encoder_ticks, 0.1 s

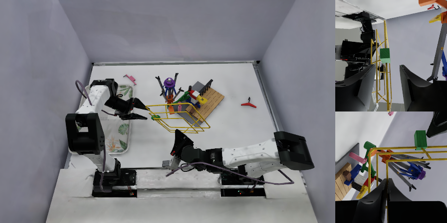R joints 85 75 32 13 41 -90, 165 8 171, 70 59 -40, 5 51 86, 3. L joints 0 94 72 -77 50 -67, 253 156 202, -10 -78 -62, 96 -24 14, 41. Camera -173 54 959, 50 0 -87, -1 -100 0
3018,2899,2408,2193,2516,1023,3,2051,3119,2869,1172,2622,1287,41

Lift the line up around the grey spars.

3018,2905,2414,2181,2525,1025,0,2026,3126,2870,1159,2641,1268,40
